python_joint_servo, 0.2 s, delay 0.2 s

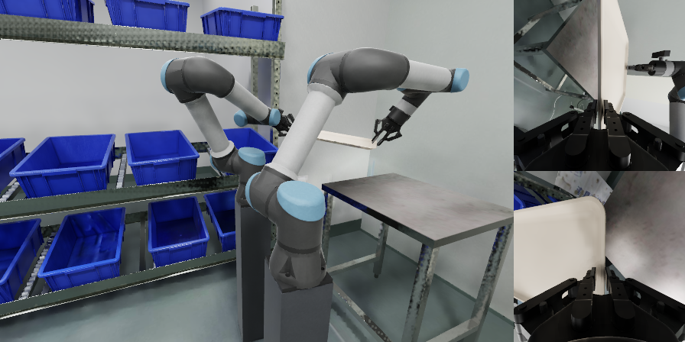R joints -164 -56 59 -74 -64 -37, 563 159 264, -39 35 -85, 64 -57 -52, 15. L joints -140 -123 146 -133 -152 -21, 254 353 290, 68 -58 -44, 33 -29 90, 10. Camera -254 -767 445, 25 93 -28, 97 -26 0
right.servo_j([-2.867, -0.986, 1.025, -1.292, -1.114, -0.646])
right.gripper.move(0.015)
left.servo_j([-2.442, -2.142, 2.557, -2.313, -2.660, -0.361])
left.gripper.move(0.010)

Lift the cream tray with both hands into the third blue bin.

right.gripper.move(0.050)
left.servo_j([-2.440, -2.139, 2.558, -2.313, -2.664, -0.360])
left.gripper.move(0.000)
